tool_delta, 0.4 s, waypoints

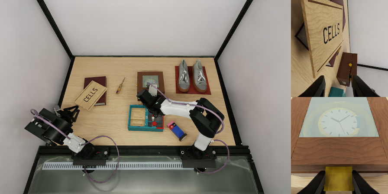R 41 853 511, -1 63 78, 100 0 2, 30. L -406 861 415, 45 27 85, 13 -96 24, 35. Camera 961, 1 86 50, 100 -1 0

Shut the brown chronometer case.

R483502508501497498497 L499499501501500499501
